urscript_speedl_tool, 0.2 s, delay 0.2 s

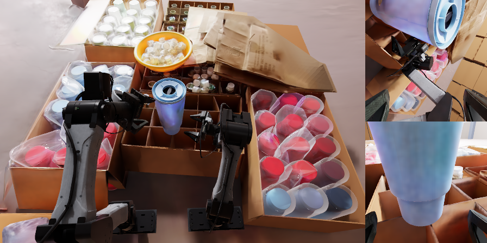R 43 800 525, -95 4 29, 29 2 96, 98. L -110 511 389, 58 63 52, 34 -76 55, 79. Camera 1127, 1 83 56, 100 -1 0

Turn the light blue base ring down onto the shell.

halt
